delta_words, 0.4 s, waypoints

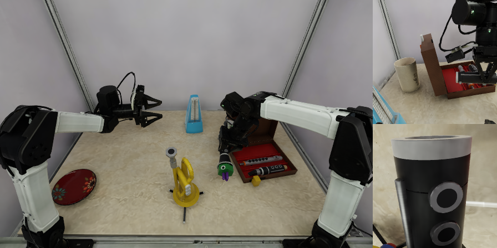R 149 526 476, -29 95 7, 95 29 -7, 33. L -109 407 579, 99 0 11, 11 11 -99, 73. Camera 659, 0 64 77, 100 0 0

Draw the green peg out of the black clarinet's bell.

R left 46 up 34 away 37 tipaway 8 cw 28 tipleft 18 close 33 L right 1 down 2 away 1 tipaway 0 open 1
